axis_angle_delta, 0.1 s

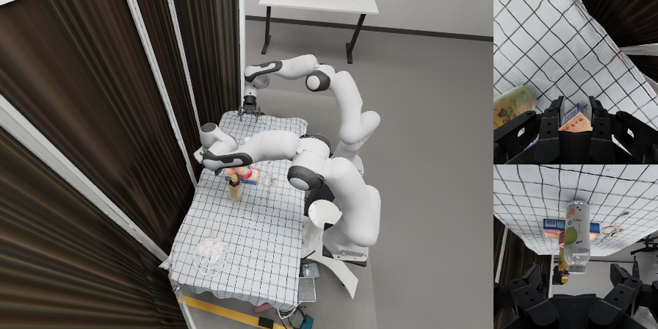R 615 -318 189, -18 86 -47, -98 -22 -3, 85. L 703 84 158, 3 1 -100, 78 -63 1, 30. Camera 346 715 1164, 16 -57 -80, -97 -26 0

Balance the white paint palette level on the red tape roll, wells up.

right position: 0.5 -0.7 0.3; rotation: 0.00 0.96 0.28 1.7; gripper: 8.5
left position: 1.5 7.8 -1.8; rotation: -0.10 0.33 -0.94 5.9; gripper: 3.0
